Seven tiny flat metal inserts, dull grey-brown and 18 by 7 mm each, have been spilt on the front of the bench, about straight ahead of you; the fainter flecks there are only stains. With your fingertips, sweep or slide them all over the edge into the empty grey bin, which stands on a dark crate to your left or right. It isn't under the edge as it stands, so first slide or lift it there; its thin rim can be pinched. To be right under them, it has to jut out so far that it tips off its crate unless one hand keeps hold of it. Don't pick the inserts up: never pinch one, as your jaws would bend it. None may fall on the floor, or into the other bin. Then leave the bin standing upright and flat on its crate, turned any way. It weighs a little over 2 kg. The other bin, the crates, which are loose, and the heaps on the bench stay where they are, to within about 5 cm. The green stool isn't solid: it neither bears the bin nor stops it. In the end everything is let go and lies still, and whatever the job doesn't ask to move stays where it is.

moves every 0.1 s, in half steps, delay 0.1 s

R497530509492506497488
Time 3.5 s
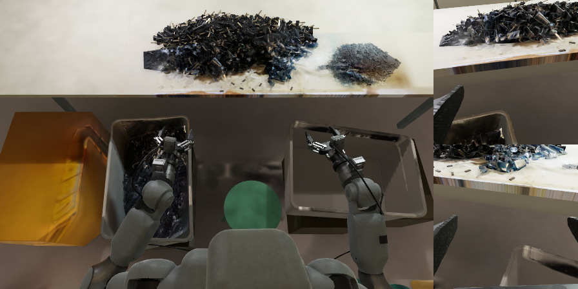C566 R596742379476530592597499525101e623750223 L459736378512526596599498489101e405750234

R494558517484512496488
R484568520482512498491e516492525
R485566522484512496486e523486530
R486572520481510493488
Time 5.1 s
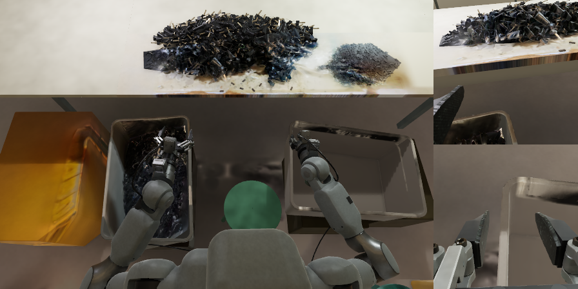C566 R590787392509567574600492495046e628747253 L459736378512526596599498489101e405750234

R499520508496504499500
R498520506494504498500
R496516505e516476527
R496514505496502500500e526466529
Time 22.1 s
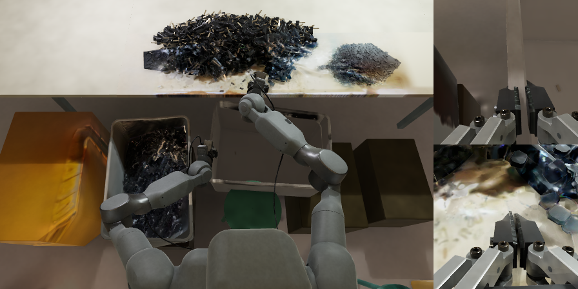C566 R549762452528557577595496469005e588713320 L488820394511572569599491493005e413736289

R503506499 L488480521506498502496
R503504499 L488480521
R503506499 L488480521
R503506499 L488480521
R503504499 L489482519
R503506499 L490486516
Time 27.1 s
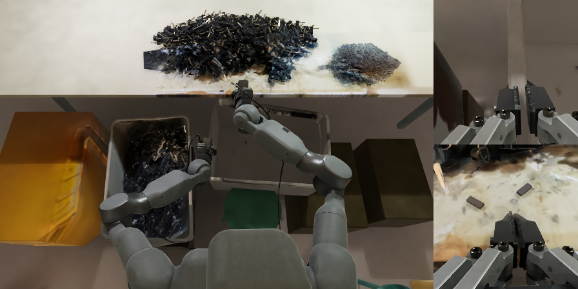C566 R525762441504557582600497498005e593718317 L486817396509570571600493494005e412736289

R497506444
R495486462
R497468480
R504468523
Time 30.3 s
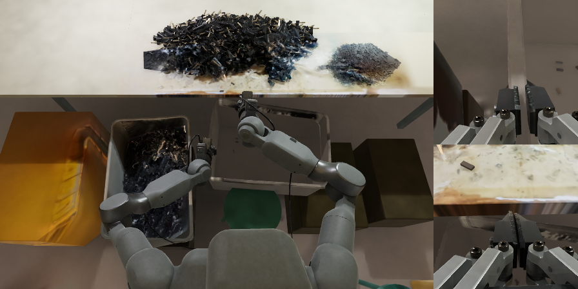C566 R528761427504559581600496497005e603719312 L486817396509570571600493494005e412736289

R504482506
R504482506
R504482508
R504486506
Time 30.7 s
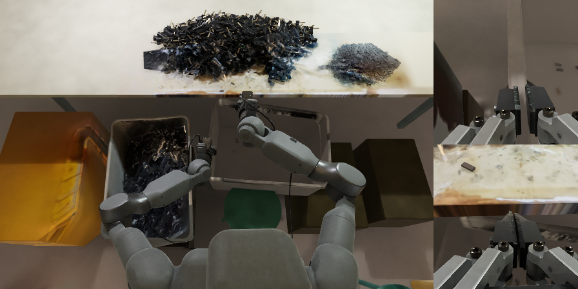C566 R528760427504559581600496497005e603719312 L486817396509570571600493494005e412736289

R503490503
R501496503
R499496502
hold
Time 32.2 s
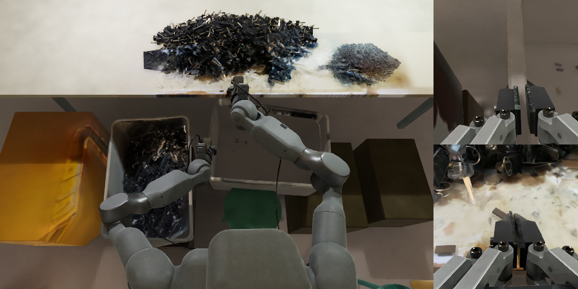C566 R517758445498558582600497504005e589714319 L486817396509570571600493494005e412736289

R479504558
R495524532
R505544510
R510538489
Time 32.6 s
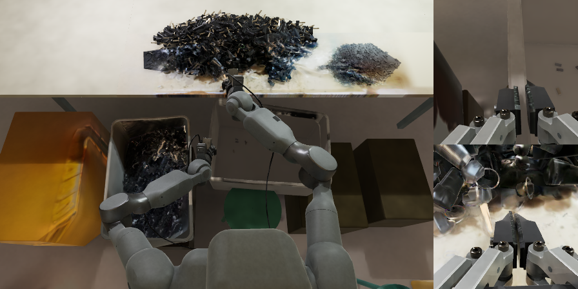C566 R513759454497558582600497506005e580712322 L486817396509570571600493494005e412736289

R503520474
R502508467
R499508461e535502492
R500508460e537502492
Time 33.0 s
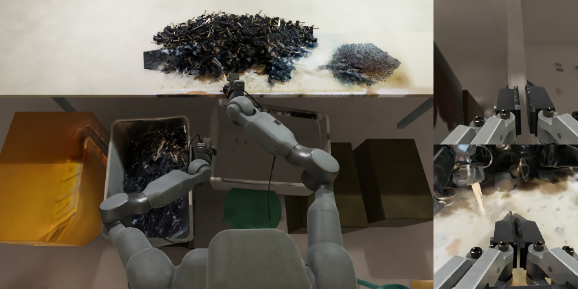C566 R514762449498558582600497505005e583714321 L486817396509570571600493494005e412736289

R500508460
R498508459
R498508459
R498508459
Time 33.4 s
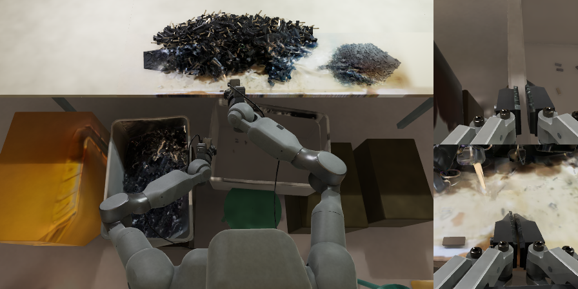C566 R515762442498558582600497505005e588715319 L486817396509570571600493494005e412736289

R500508460
R500508460
R500508460
R500488470
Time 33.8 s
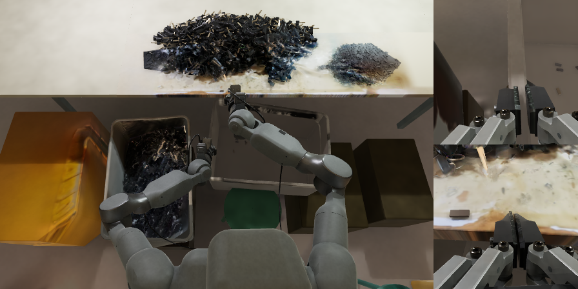C566 R515762435498558582600497505005e593716318 L486817396509570571600493494005e412736289

R499470480
R473472509500486500500
R446486531502474501500
R459502532501480498500
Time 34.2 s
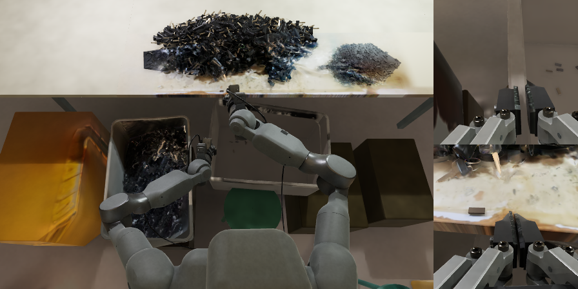C566 R511758434491558581599498513005e594715318 L486817396509570571600493494005e412736289

R461506530499482497500
R448504536498476499500
R462504533501482498500
R493524519501494498500
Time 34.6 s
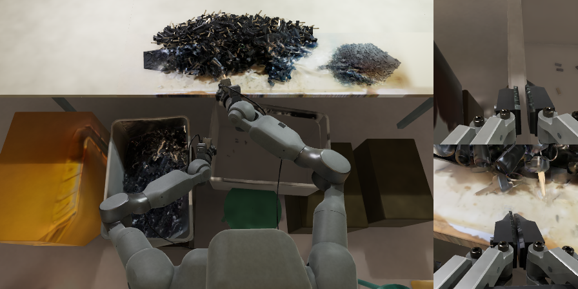C566 R500757440478558579596498528005e590711320 L486817396509570571600493494005e412736289

R502546505
R505538487e507502498
R507520475e518496496
R510508467
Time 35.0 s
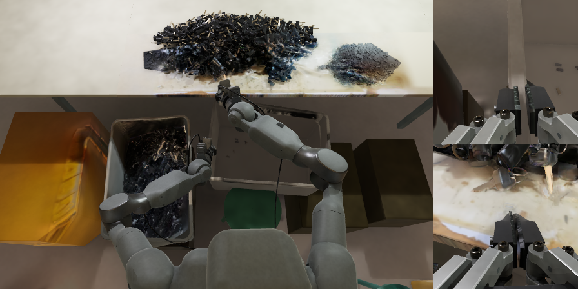C566 R500762441477557579596498529005e589711321 L486817396509570571600493494005e412736289

R511508466
R507508464
R507508464
R510490455
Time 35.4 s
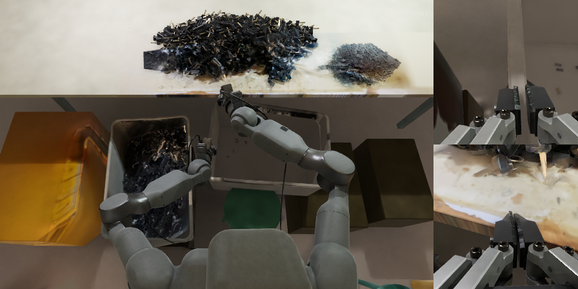C566 R502762435478557579596497529005e594711319 L486817396509570571600493494005e412736289

R516470446
R505474463
R495488485
R498502495
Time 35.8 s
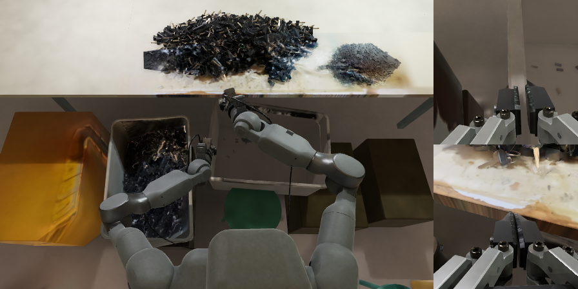C566 R504758428477557579596497529005e600711317 L486817396509570571600493494005e412736289

R501502496
R501502498
hold
hold
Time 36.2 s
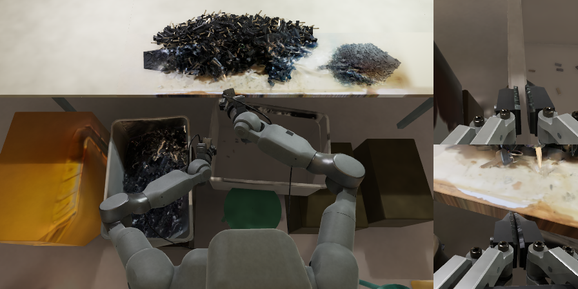C566 R504758428477558578595497530005e601711317 L486817396509570571600493494005e413736290

hold
R505480481500500500507 L515500499
R510456461500500500507 L530498498
R506440455502498501506 L544496497
R507440453502498501531 L567496491499506497495
R515444452500498500530 L588500486500510496494
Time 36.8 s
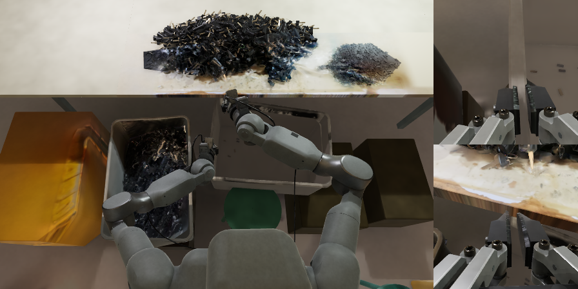C566 R507751421478558578596497529015e605709315 L489816397507570571600494496006e415737291

R515452459502498501522e536468490 L594502481498512495494
R517450459502498501535e536464488 L590506482497512497500
R519452454500498500530 L587504483498512499500
R517454459502498501522 L588502481498514499500
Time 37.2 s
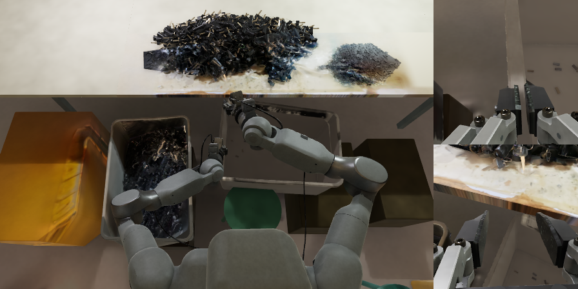C566 R511742413478559578596497529056e613703312 L501816397511570571599493492005e421739294

R515452459502498501535 L594504477497516497496e542522507
R519450454500498500530e534466483 L596506478497514497496e547524507
R516450461502498501522e532462484 L591504478497512497496
R508470479504500500506 L597504474497514497496
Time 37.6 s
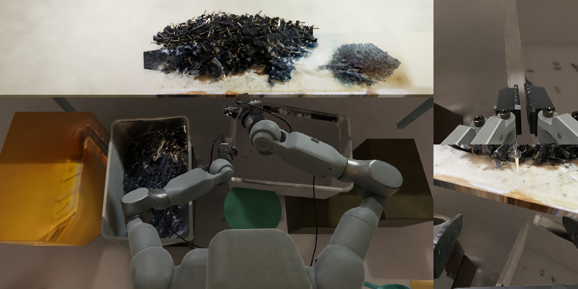C566 R516733404477559578595497530096e619699309 L514816396514570570599494486005e429742296

R499494491 L597506474497514497496
R497502497 L592506476497514497496
Re502478501 L595506473497516497496
Re504474501 L598506472497516497496
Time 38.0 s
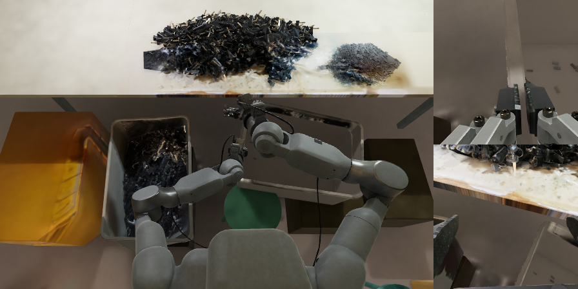C566 R516731403478558579596497529099e621697308 L527815395518570569598494481005e437743299

L594506471496514499496
L597506468496516499496
L599506468497516497496
L591506472497514497496
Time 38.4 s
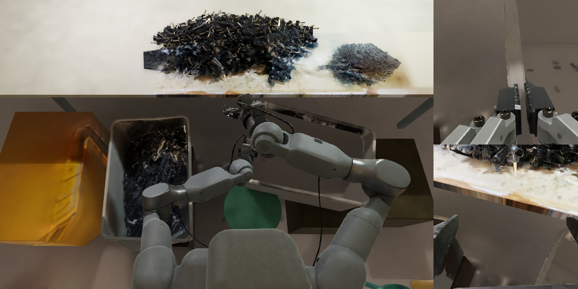C566 R516731403478558579595497530099e621694308 L540815394522570568597494475005e445743302

Re502478501 L594508471496514499496
Re502476501 L599506468496516499496
L591508467496516499496
L586510468496512499496
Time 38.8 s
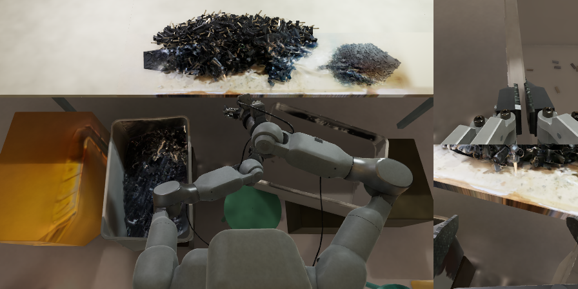C566 R516731403478557579595497530099e621692309 L553815393526570567595494470005e454743304

L584514469496506499496
L571514471496506499496
L552516470496506499496
L528516476496506499531
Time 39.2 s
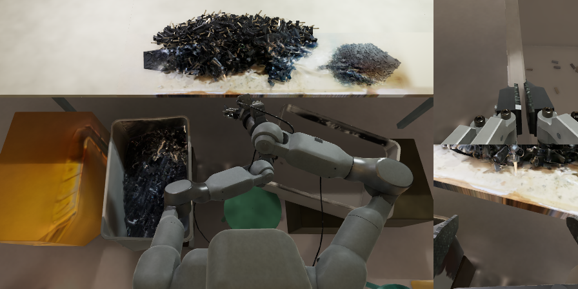C566 R516731403478558579595497530099e621691309 L565815392528569567594493468004e463743305

Re502488501 L521514478497506501532
Re502488501 L517516476495504502526
L509518480495502502509
L508518479
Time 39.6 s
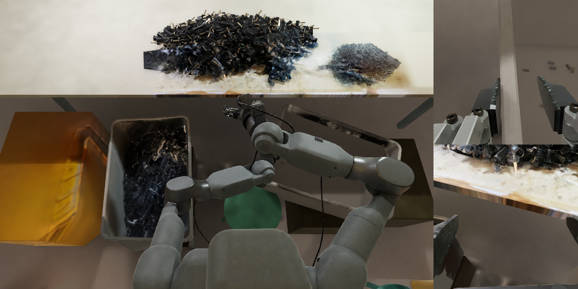C566 R516731403478558579595497530099e621690309 L567814392530569566594492466034e464740307

L508520479
L506516485
L503510491
L501476492499498502513
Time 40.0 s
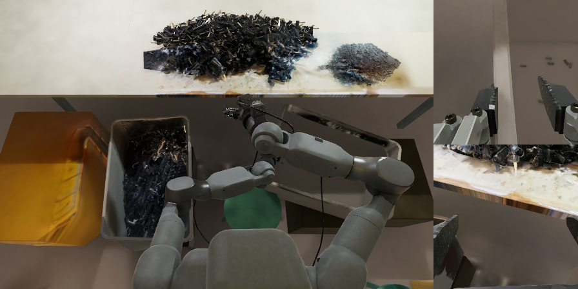C566 R516731403478558579595497530099e621690309 L567816390530570565593492465035e463740307

L497444490499498502513
L500420494501500498510
L493420491503500499527
L491426484503500499525
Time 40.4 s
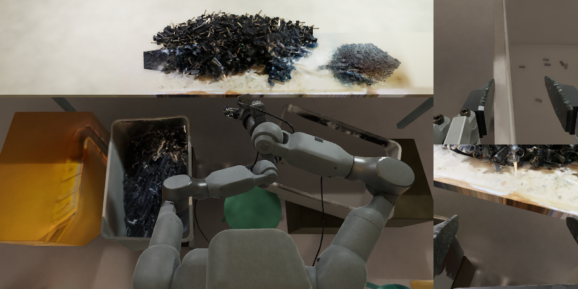C566 R516731403478558579595497530099e621690309 L567807387529571565594493466051e461738309

L495432479501502498518
L495454490501500498505
Re500488500 L494460493501500498529e488500498
Re500486500 L491466490500500500528
